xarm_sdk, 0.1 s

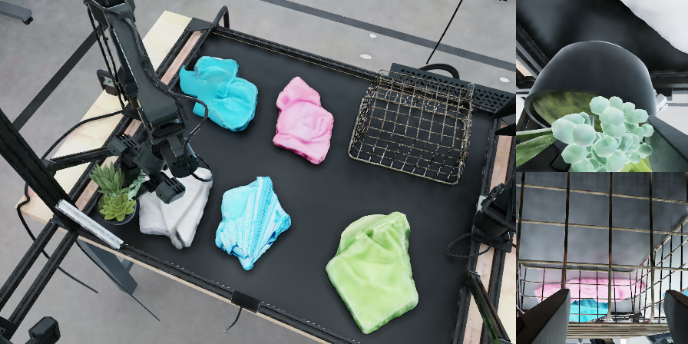R 217 -407 131, -18 72 -67, -97 -23 2, 45. L -266 308 105, -54 33 -77, -31 -93 -18, 24. Camera -595 -131 991, 47 20 -86, 39 -92 0
right.set_servo_cartesian([217.1, -407.0, 130.9, 178.6, 48.2, -77.9])
right.set_gripper_position(480)
left.set_servo_cartesian([-266.4, 308.1, 104.7, -166.7, 37.2, -10.5])
left.set_gripper_position(260)

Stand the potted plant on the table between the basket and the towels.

right.set_servo_cartesian([217.2, -406.9, 130.9, 178.8, 48.2, -77.7])
right.set_gripper_position(494)
left.set_servo_cartesian([-263.5, 265.4, 145.0, -167.0, 37.7, -1.2])
left.set_gripper_position(0)
